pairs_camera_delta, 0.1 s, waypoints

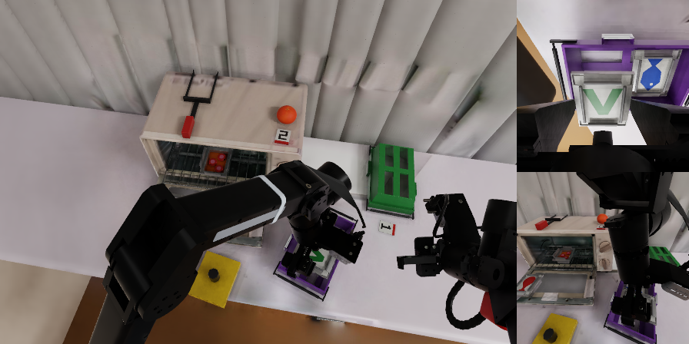R 296 135 598, -2 4 100, -100 5 -2, 30. L 114 168 710, 24 63 74, 48 -74 47, 66. Camera 793, 0 -53 -84

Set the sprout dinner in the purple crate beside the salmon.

R: position x=-1 y=+0 z=+0 rotation rx=+0.0 ry=-0.3 rz=+0.5 grip=+1 | L: position x=-2 y=+16 z=+30 rotation rx=-0.2 ry=-0.5 rz=-0.7 grip=-3
